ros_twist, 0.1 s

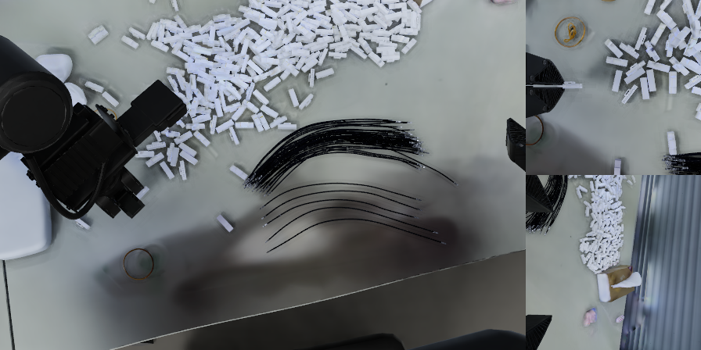R 375 -338 213, 79 19 -58, 25 -97 2, 108. L 371 185 42, 1 -1 -100, -78 -62 0, 4. Camera 151 29 842, 28 -4 -96, -15 -99 0

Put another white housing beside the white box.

right_twist: {linear: {x: 0.000, y: 0.000, z: 0.000}, angular: {x: 0.00, y: 0.00, z: 0.00}}
right_gripper: {position: 0.108}
left_twist: {linear: {x: -0.043, y: 0.049, z: 0.002}, angular: {x: -0.01, y: 0.02, z: 1.81}}
left_gripper: {position: 0.000}
